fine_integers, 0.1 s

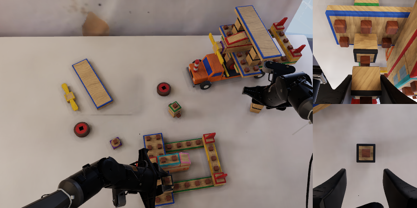R 419 -296 113, 33 -10 -94, -29 -96 0, 45. L 171 25 105, 9 -63 -77, 99 15 -1, 31. Camera 10 47 845, 48 0 -88, -1 -100 0
41877,-29577,11267,30113,-4451,5428,4520,17086,2510,10505,16652,19328,-6105,3079

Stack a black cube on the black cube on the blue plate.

42224,-29730,10355,30116,-4469,5435,4656,17079,2509,10495,16663,19324,-6110,0
